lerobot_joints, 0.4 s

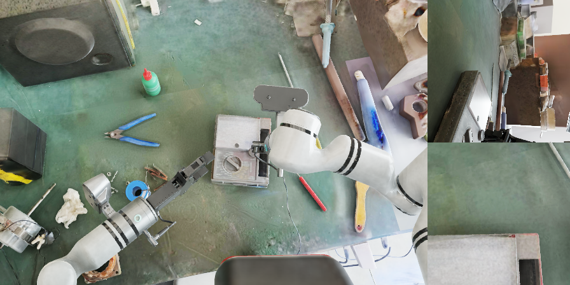R joints 63 106 -121 -85 -133 -98 253, 356 -77 30, 20 -2 -98, -11 -99 0, 1. L joints 29 -118 95 119 92 60 -196, 296 74 150, 62 -74 -25, 16 -20 97, 63. Camera 120 59 912, 28 -1 -96, -3 -100 0
{"right_j1.pos": 63.1, "right_j2.pos": 105.7, "right_j3.pos": -121.1, "right_j4.pos": -84.5, "right_j5.pos": -133.3, "right_j6.pos": -97.5, "right_j7.pos": 252.7, "right_grip.pos": 1, "left_j1.pos": 29.1, "left_j2.pos": -117.6, "left_j3.pos": 94.6, "left_j4.pos": 118.8, "left_j5.pos": 91.9, "left_j6.pos": 60.3, "left_j7.pos": -196.0, "left_grip.pos": 98}

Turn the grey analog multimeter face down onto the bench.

{"right_j1.pos": 65.8, "right_j2.pos": 99.5, "right_j3.pos": -114.5, "right_j4.pos": -83.3, "right_j5.pos": -123.5, "right_j6.pos": -98.2, "right_j7.pos": 236.7, "right_grip.pos": 0, "left_j1.pos": 28.5, "left_j2.pos": -113.4, "left_j3.pos": 98.0, "left_j4.pos": 118.9, "left_j5.pos": 90.1, "left_j6.pos": 55.1, "left_j7.pos": -196.2, "left_grip.pos": 100}
